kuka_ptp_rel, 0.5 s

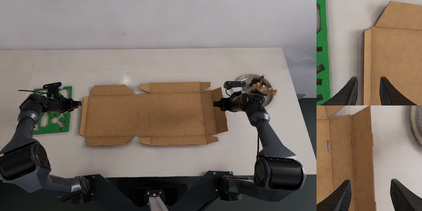R joints -13 89 -55 1 43 -3, 334 -331 123, 32 -1 -95, -4 -100 0, 47. L joints 21 101 -60 -27 46 37, 352 371 109, 33 -20 -92, 0 -98 22, 26. Camera 7 -11 956, 37 -1 -93, -2 -100 0

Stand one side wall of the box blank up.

R: PTP_REL {A1 0.19, A2 2.96, A3 -3.53, A4 -0.26, A5 3.21, A6 -0.23}
R: GRIP(46.2)
L: PTP_REL {A1 0.46, A2 3.89, A3 -2.78, A4 -0.20, A5 0.95, A6 0.26}
